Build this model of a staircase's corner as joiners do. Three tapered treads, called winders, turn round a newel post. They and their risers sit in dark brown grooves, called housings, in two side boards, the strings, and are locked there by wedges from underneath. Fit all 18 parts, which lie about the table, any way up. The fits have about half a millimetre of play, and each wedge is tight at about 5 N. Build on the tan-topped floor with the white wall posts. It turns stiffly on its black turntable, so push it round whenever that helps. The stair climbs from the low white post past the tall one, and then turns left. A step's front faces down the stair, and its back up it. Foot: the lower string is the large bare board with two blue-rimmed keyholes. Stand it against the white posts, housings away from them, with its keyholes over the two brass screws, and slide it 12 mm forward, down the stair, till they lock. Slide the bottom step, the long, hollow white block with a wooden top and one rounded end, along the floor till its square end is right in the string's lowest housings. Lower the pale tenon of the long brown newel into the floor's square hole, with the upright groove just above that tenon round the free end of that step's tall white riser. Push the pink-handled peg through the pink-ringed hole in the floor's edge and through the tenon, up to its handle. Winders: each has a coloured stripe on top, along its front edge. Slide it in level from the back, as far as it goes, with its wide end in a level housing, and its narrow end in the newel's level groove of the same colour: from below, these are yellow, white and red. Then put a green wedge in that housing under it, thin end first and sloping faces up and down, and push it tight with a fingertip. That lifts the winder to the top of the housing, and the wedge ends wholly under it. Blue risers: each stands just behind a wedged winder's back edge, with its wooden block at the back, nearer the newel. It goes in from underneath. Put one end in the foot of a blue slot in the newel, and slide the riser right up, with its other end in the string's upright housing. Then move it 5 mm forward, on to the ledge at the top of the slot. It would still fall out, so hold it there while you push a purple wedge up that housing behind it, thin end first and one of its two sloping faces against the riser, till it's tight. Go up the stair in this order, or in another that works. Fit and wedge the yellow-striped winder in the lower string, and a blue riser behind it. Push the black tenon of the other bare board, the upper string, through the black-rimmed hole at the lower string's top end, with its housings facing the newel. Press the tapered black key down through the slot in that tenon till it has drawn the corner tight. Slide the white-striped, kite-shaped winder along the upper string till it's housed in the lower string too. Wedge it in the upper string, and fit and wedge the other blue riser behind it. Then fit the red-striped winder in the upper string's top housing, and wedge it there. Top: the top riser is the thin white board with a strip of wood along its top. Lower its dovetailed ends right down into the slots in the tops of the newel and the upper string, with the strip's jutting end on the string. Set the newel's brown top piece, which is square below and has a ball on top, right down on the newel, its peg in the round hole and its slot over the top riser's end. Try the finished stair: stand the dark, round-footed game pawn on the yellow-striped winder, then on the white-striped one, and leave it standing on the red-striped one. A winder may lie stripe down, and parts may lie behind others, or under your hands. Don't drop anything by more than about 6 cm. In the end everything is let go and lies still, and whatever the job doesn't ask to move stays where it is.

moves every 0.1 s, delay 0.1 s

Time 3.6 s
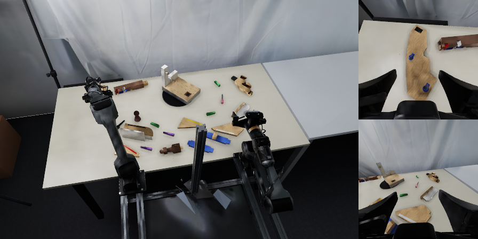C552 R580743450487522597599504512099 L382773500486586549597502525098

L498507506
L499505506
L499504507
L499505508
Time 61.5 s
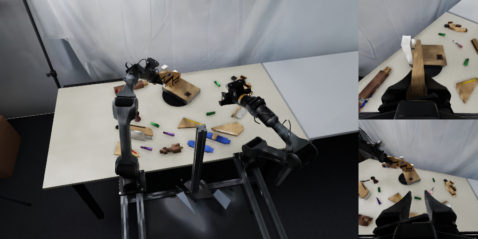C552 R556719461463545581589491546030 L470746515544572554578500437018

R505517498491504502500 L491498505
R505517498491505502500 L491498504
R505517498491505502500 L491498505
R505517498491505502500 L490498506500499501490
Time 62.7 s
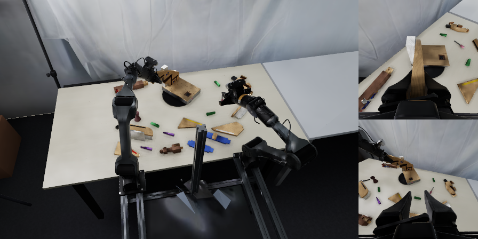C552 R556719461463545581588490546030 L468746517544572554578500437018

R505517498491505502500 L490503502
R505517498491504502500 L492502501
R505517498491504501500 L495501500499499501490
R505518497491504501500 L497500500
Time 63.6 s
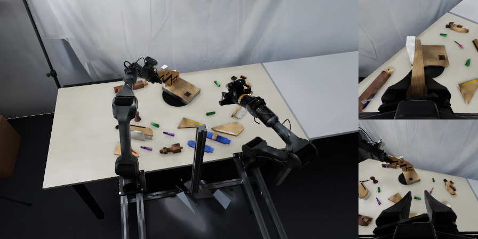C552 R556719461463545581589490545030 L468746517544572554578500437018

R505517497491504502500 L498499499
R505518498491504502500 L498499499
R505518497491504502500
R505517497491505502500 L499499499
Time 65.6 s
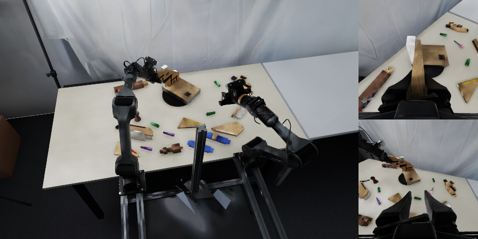C552 R556719461463545581588490546030 L468746517544573553578499437018

R505518498490505502500
R505517497490505502500
R505517497491505502500
R505518498491504502500
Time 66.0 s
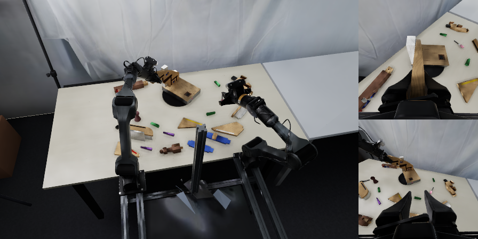C552 R556719461463545581589491545030 L468746517544573553578499437018

R506517498491504502500
R505517498491504501500
R504517498491504502500
R505517498491505502500
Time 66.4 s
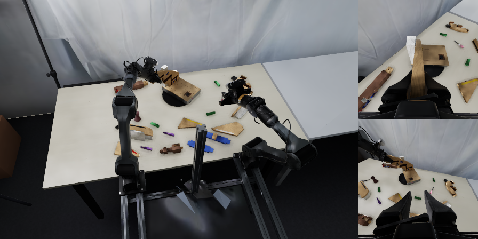C552 R556719461463546581588491546030 L468746517544573553578499437018

R505517498491505502500
R505517498491505502500 L500502501
R505517498491504501500 L500504503
R505517498491504501500 L501505504
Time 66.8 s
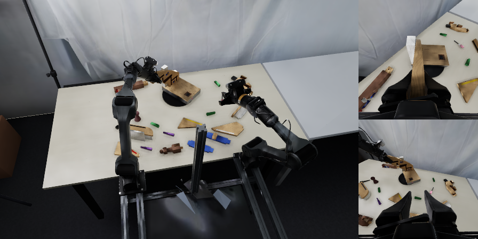C552 R556719461463545581589491545030 L468746517544573553578499437018

R505517498491504501500 L502505506
R505517497491504502500 L504504507
R505517497491504502500 L505504508501499500490
R505517498491504502500 L506503507
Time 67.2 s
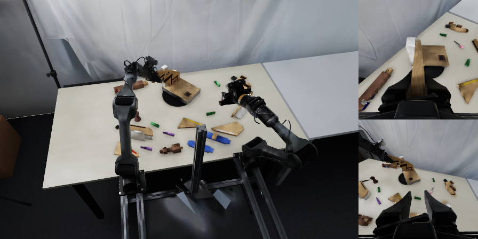C552 R556719461463545581588490546030 L469746518544572553577500436018

R505517498491505502500 L507502508501498499490
R505517498491505502500 L505502507
R505517498491505502500 L506500506
R505517498491504502500 L508499506502499498490
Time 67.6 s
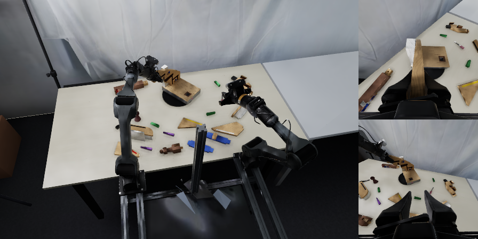C552 R556719461463545581589491545030 L470746519544572553577499437018

R505517498491504502500 L509498506502499498490
R505518497491504501500 L508498506503499498490
R505517497491504502500 L509497506503499498490
R505517498491504502500 L508498505502499498490
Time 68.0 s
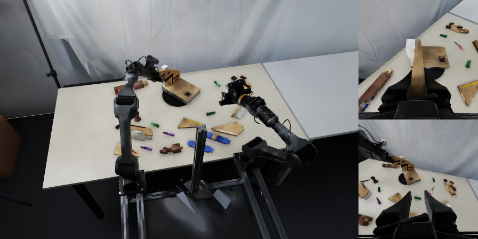C552 R556719461463545581589491546030 L470746519544572553578499437018

R505517498491504502500 L507498504
R505517498491505502500 L504498503501500499490
R505517498491505502500 L502499501
R505517498491505502500 L500499499500500500490
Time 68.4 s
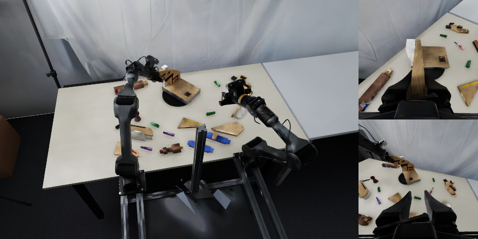C552 R556719461463545581589491545030 L470746519544572553577499437018

R505517498491504502500
R505517498491504502500 L502499500
R505517497491504502500 L502499499
R504517497491504502500 L502499499
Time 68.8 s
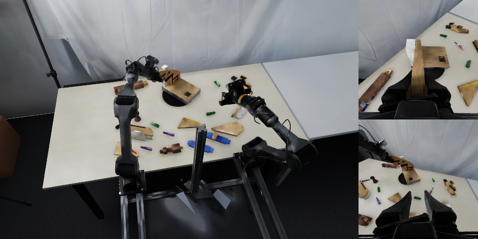C552 R556719461463546581588491546030 L470746519544572553577499437018

R505517498491505502500 L502499500
R505517498491505502500 L502499499
R505517498491505502500 L502499499
R505517498491504501500 L502499500
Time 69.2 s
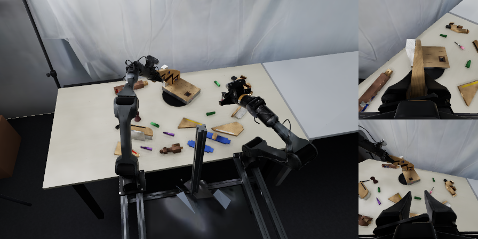C552 R556719461463545581589491545030 L470746519544572553577499437018

R505517498491504501500 L502499499
R505517498491504501500 L502499499
R505517497491504502500 L502499500
R505517497491504502500 L502499500
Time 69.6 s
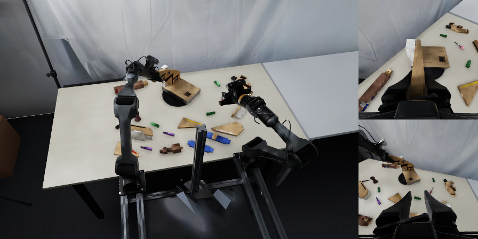C552 R556719461463545581588490545030 L470746519544572553577499437018

R505518498491504502500 L502499499
R505517498491505502500 L502499499
R505517498491505502500 L502499500
R505517498491505502500 L502499500
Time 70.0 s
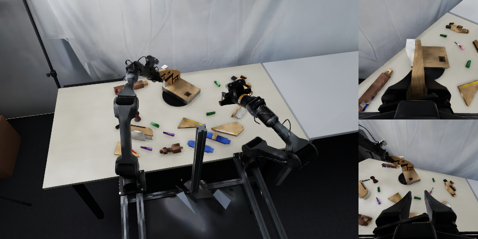C552 R556719461463545581589490545030 L470746519544572553577499437018

R505517498491504502500 L502499499
R505518498491504502500 L502499499
R505518497491504502500 L502499500
R505517497491504502500 L502499500
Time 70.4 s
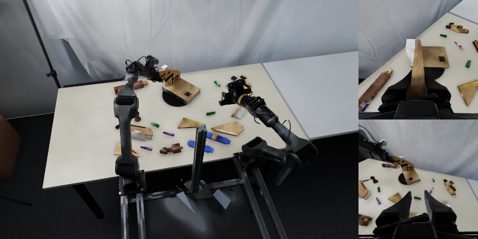C552 R556719461463545581588491546030 L470746519544572553577499437018

R505517498491505502500 L502499499
R505517498491505502500 L502499499
R505517498491505502500 L502499500
R505517498491504502500 L502499500
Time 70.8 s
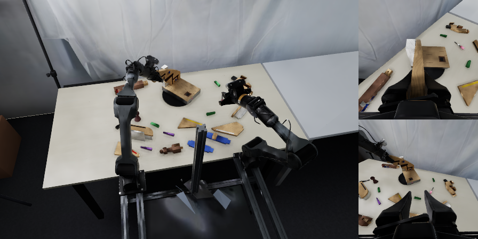C552 R556719461463545581589491545030 L470746519544572553577499437018

R506518498491504502500 L502499499
R505518498491504501500 L502503498499500500490
R504517497491504502500 L503507497498501500490
R505517498491504502500 L503509496
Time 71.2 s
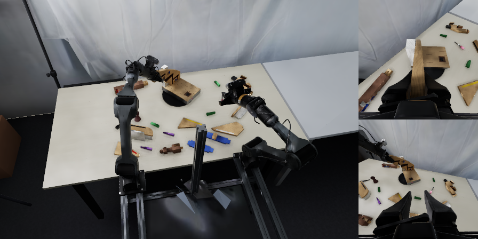C552 R556719461463545581589491546030 L470746519544572553577499437018

R505517498491505502500 L503511495497501501490
R504517497491504502500 L503511495497501501528
R505517498491504502500 L502510496497501501528
R505517498491504501500 L502511496497501501519
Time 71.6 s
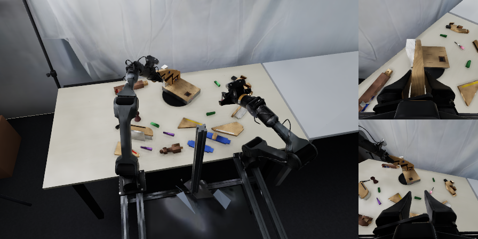C552 R556719461463545581589491545030 L470746519544572553578499437035

R505517497491504502500 L502510496497501501500
R504517497491505502500 L502510496497501501500
R504517498491504502500 L502510496497501501500
R505517498491505502500 L502510496497502501500
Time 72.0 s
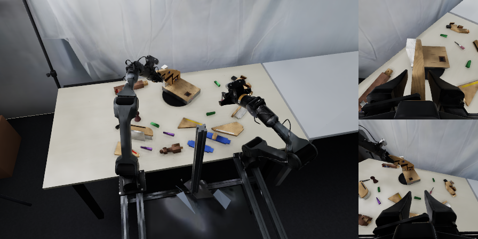C552 R556719461463545581588491546030 L470746519544573553578499437045

R506518498491504501500 L502510496497502501500
R505517498491505502500 L502510496497502501500
R505517498491504502500 L498504490497502501500
R505518498490505502500 L494497485497502501500
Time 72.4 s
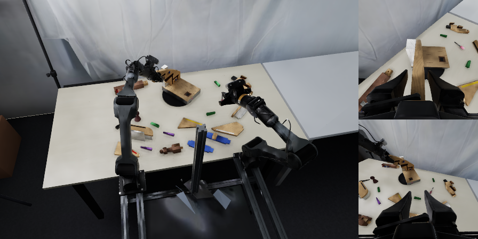C552 R556719461463545581589490545030 L470746519544573553578499437045

R504517497491504502500 L491491480497502501500
R505517497491504502500 L489489478497502501500
R505517498491504502500 L493497483497502501500
R505517498491504502500 L498505488497502501500
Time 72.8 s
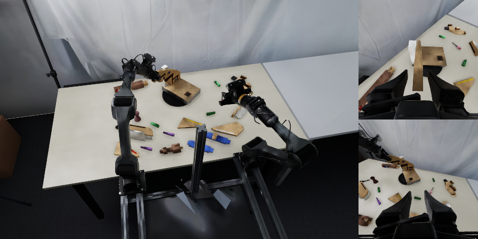C552 R556719461463545581588490546030 L466738515544572554578499437045

R505517498491505502500 L501511492497502501500
R505517498491505502500 L503513493496502501500
R505517498491505502500 L503511494497502501500
R505517498491504502500 L503511494497502501500
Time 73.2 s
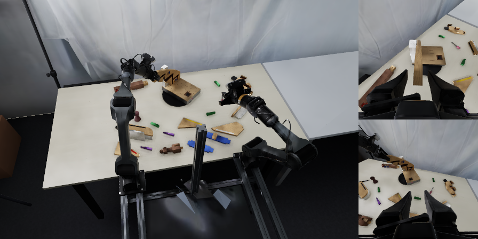C552 R556719461463545581589490545030 L466739514544572553578499437045

R505518498491504502500 L502511494497502501500
R505518497491504502500 L502511494497502501500
R505517497491504502500 L503511494497502501500
R505517498491505502500 L503510495497502501500
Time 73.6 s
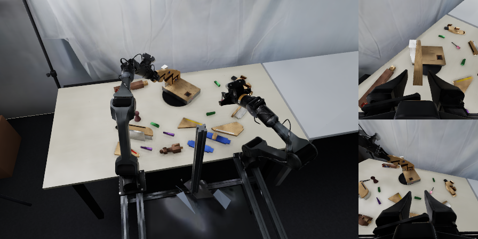C552 R556719461463545581588490546030 L466739514544573553578499437045

R505517498491505502500 L503510495497502501500
R505517498491505502500 L502511494497502501500
R505517498491504502500 L502510494497502501500
R505517498491504502500 L503510495497502501500
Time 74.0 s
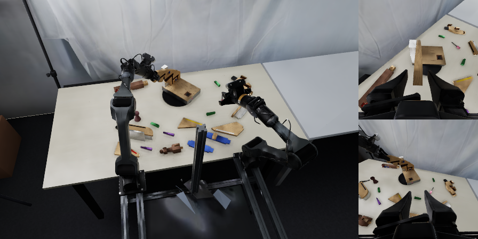C552 R556719461463545581589491545030 L466739514544573553578499437045

R505518498491504501500 L503510495497502501500
R505517498491504502500 L502510494497502501500
R505517498491504502500 L502510494497502501500
R505517498491504502500 L503510495497502501500
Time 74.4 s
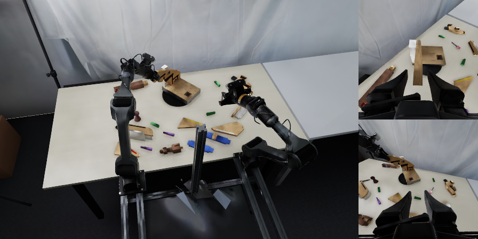C552 R556719461463545581588490546030 L466739514544573553578499437045

R504517498491505502500 L503510495497502501500
R505517498491505502500 L503511494497502501500
R505517498491505502500 L502510494497502501500
R505517498491504502500 L502510495497502501500
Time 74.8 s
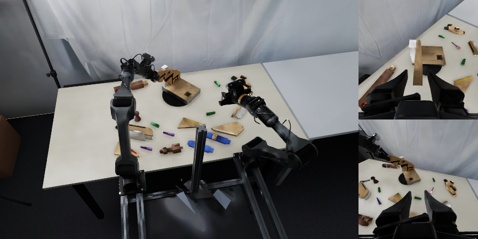C552 R556719461463545581589491545030 L466739514544573553578499437045

R505517498491504502500 L503510495497502501500
R505517498491504502500 L503510494497502501500
R505517498491504502500 L503510494497502501500
R505517498491505502500 L502510495497502501500
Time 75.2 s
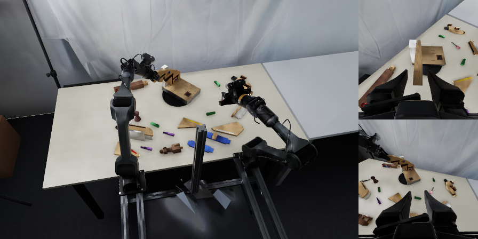C552 R556719461463546581588490546030 L466739514544573553578499437045

R505517498491505502500 L502510495497502501500
R505517498491505502500 L503510494497502501500
R505517498491504502500 L502510495497502501500
R505517498491504502500 L503510495497502501500
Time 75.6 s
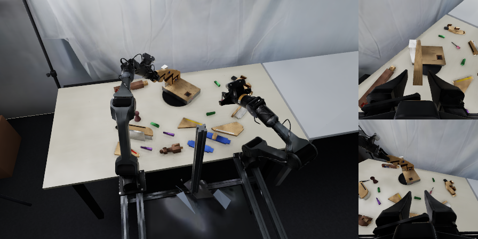C552 R556719461463545581589491545030 L466739514544573553578499437045

R491514502489500501540 L494514484498503500536
R477511507487496500540 L485518474498503499536
R466510510485494499540 L479521467499502499521
R462513510484493498525 L478520466500500498500
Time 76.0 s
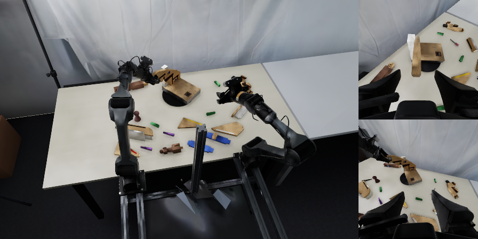C552 R549717464459548577585491551077 L461742507545573551577497436081

R463516509484493498512 L480519466
R463520508484493497500 L481519469501500498500
R462522506484493497500 L483520472501499498500
R463523505484494497500 L483520474501498499500
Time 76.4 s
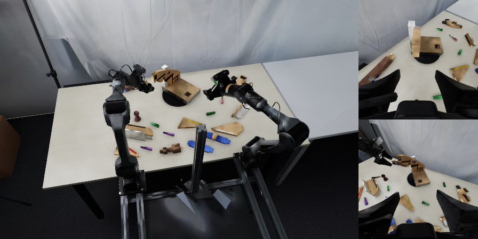C552 R535717468452555568578491562088 L454746497546571553578497437081

R462526503484494496500 L483518490501498499500
R462527501484494496500 L482516506501498499500
R463528500485494496500 L481515516501498498500
R464531498485494496500 L480518524501497498500
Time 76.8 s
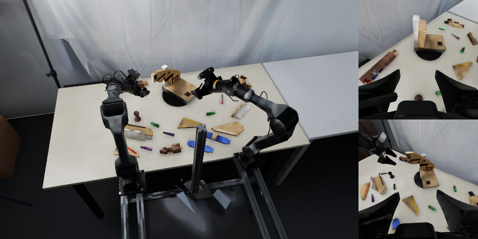C552 R520720470447562558570492571088 L447748497545569557580498440081

R465532497485495495500 L478518530501497498500
R466532496485495495500 L479518532501498498500
R467534494485495495500 L478519532501498498500
R467535493486495495500 L477520530501498498500
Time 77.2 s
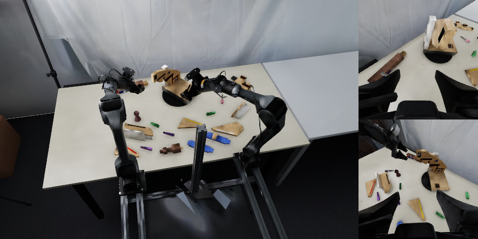C552 R506725471444567549561494579088 L438752508543566561583499444081

R468536492486496495500 L477520528502498498500
R468536490486496494500 L477522527502499497500
R469537488487496494500 L477524526502499497500
R471537487487496493500 L478524524501499497500
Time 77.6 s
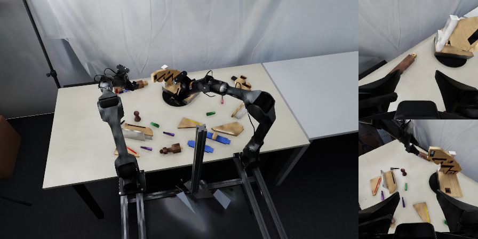C552 R492732469442571540553495585088 L428756519541563566585500448081

R472538486487496493500 L477526522501499497500
R473538485488495493500 L477527521501499497500
R474538485488496493500 L477528519501499497500
R475539483489496493500 L477530517502499497500
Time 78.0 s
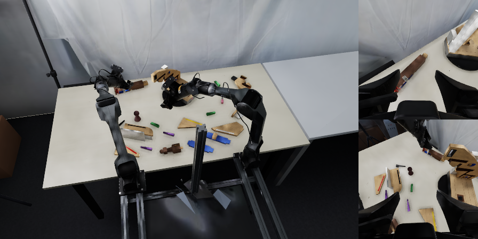C552 R480739465442575532544495590088 L418762528538560570587501451081

R476540482489496492500 L476532515502500497500
R478540481489496492500 L477532514502500497500
R480541480489496491500 L480530510502500497500
R481542479489496491500 L483528507501500497500
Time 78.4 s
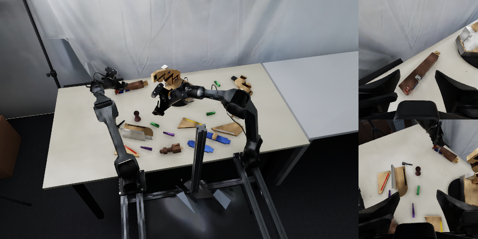C552 R469747460443578526535495594088 L408770534537557574589502454081

R483542479489497491500 L487525506501500497500
R484543478489497491500 L495519503
R485544477489497491500 L502514500
R487543478490497491500 L506510498499503498500
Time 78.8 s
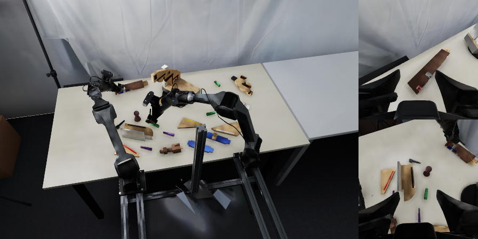C552 R459757453445581519526495596088 L402775535535555576590502457081

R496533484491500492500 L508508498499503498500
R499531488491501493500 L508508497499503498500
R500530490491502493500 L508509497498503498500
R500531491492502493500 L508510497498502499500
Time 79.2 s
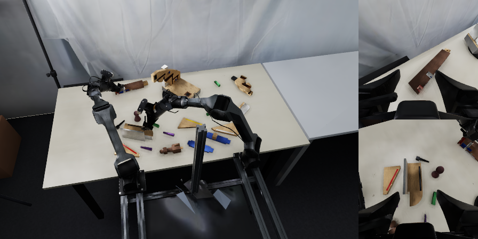C552 R454763449446583515521496598088 L402774536536554576590502456081

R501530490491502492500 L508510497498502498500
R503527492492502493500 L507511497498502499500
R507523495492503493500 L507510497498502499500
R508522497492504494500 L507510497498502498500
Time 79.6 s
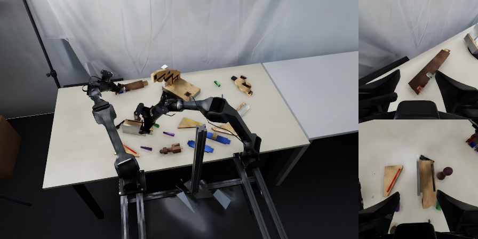C552 R450767446447584513518496598088 L402774536536554576590502456081

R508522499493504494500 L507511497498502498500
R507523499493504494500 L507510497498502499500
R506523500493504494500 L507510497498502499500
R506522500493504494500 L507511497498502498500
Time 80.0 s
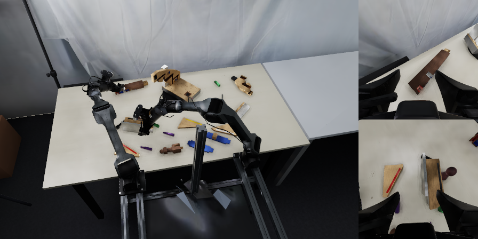C552 R449770445448584512517496598088 L402774536536554576590502456081

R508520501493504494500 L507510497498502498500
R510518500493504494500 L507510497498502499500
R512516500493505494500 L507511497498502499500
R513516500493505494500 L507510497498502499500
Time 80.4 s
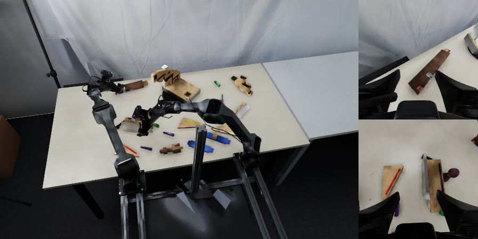C552 R448771446447584512517496599088 L402774536536554576590502456081

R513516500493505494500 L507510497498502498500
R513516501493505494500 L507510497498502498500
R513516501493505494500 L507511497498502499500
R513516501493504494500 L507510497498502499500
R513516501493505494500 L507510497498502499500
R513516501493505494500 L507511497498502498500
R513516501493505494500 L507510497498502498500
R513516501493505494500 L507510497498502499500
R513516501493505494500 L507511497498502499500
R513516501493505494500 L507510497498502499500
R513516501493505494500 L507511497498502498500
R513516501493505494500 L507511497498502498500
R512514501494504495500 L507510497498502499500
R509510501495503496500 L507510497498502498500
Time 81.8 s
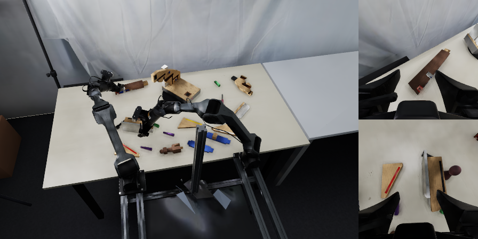C552 R450773446451586511518498598088 L402774536536554576590502456081

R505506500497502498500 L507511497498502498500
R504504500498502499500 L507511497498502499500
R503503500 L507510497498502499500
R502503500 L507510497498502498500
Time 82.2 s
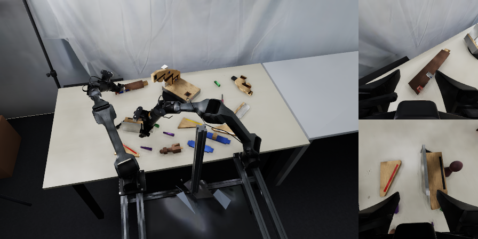C552 R451774446452587510519499598088 L402774536536554576590502456081

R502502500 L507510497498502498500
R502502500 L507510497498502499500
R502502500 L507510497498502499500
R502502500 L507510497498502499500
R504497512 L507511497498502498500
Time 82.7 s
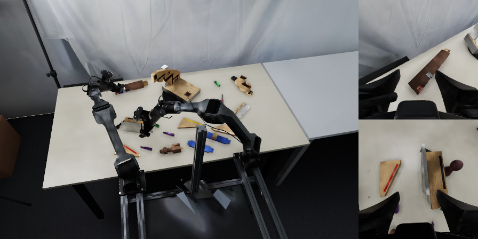C552 R451774446452587510519499598088 L402774536536554576590502456081

R505492521498500500500 L507510497498502498500
R504490522 L507510497498502499500
R502492521 L507511497498502499500
R501496517 L507510497498502499500
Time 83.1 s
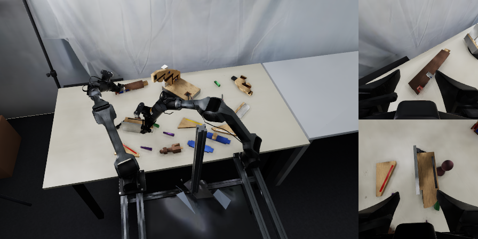C552 R452772452452587510521501598088 L402774536536554576590502456081

R501499515500498499500 L507510497498502498500
R501499513 L507510497498502498500
R500499510 L507510497498502499500
R498501505 L507511497498502499500
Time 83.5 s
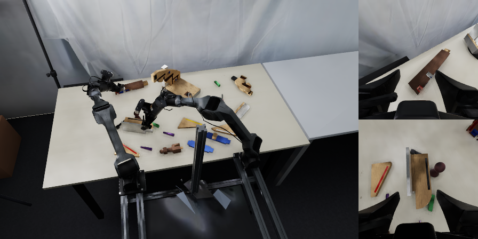C552 R453772457453588510520500598088 L402774536536554576590502456081

R496504503 L507511497498502499500
R495506501 L507510497498502498500
R495507501 L507510497498502498500
R496505501 L507510497498502499500
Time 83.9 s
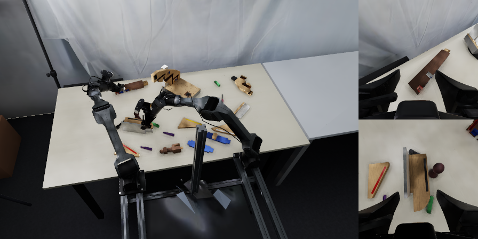C552 R452774458453588509520500598088 L402774536536554576590502456081

R497503500 L507510497498502499500
R497500500 L507510497498502499500
R497498500 L507511497498502498500
R498498500 L507510497498502498500
